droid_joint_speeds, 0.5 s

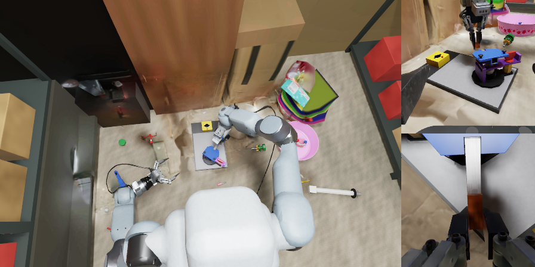R joints 11 78 -102 50 15 15 -46, 490 -106 83, -12 9 -99, 65 76 -1, 13. L joints 81 -62 -31 -74 -22 -30 64, 345 168 204, 49 -86 -15, -87 -50 -1, 101. Camera 51 38 1493, 34 -2 -94, -11 -99 -1

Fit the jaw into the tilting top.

[0.02, -0.04, 0.00, 0.12, -0.01, -0.09, 0.05, 1.00, 0.00, 0.00, 0.00, 0.00, 0.00, 0.00, 0.00, 0.00]
